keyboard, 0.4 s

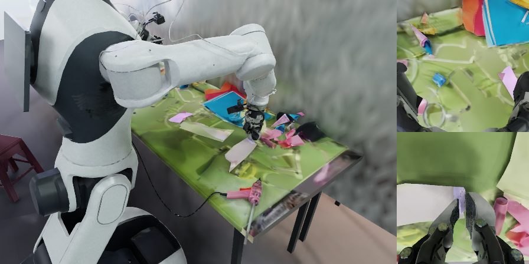R 216 608 899, -4 100 4, 85 1 53, 8. L -164 342 1296, 74 58 35, 41 2 -91, 120. Camera 636, 0 54 84, 100 1 0

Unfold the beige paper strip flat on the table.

R> w1 z22 L> d14 f20 s17 k1 e1 j5 x11
